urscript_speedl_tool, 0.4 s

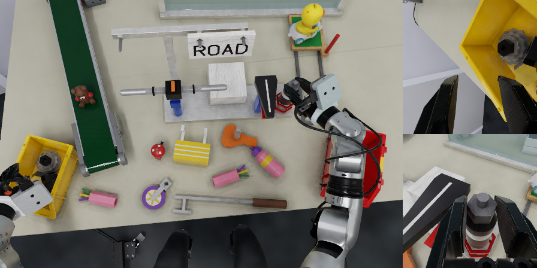R 206 680 316, -52 29 81, 84 1 54, 27. L -382 697 118, -8 60 79, 25 78 -57, 36. Camera 821, 0 96 28, 100 0 0

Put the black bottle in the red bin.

speedl(in_tool([0.004, -0.001, -0.001, 0.01, 0.00, 0.00]), a=5) # right
rq_move(205) # right
speedl(in_tool([0.000, 0.000, 0.000, 0.00, 0.00, 0.00]), a=5) # left
rq_move(140) # left
